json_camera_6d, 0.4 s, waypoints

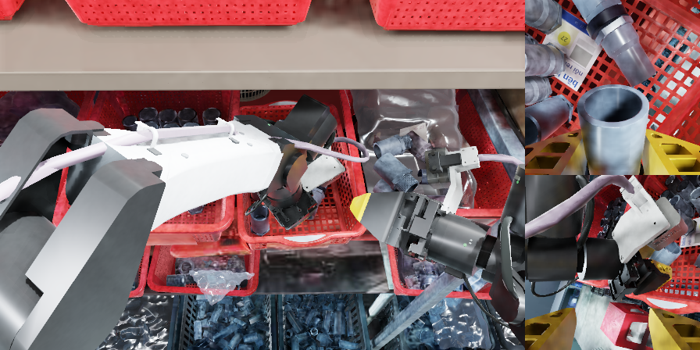R 135 43 472, -74 -29 61, 57 23 79, 46. L 44 47 633, 15 29 94, 58 75 -32, 33. Camera 617, 0 -58 -81
{"right": {"position": [0.135, 0.043, 0.472], "rotation": [0.364, -0.931, 0.005, 0.567, 0.226, 0.793], "gripper": 0.046}, "left": {"position": [0.044, 0.047, 0.633], "rotation": [0.799, -0.599, 0.061, 0.583, 0.745, -0.323], "gripper": 0.033}}

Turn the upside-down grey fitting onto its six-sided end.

{"right": {"position": [0.130, 0.034, 0.483], "rotation": [0.302, -0.952, 0.048, 0.568, 0.220, 0.793], "gripper": 0.046}, "left": {"position": [0.038, 0.038, 0.600], "rotation": [0.792, -0.549, -0.267, 0.395, 0.794, -0.462], "gripper": 0.000}}
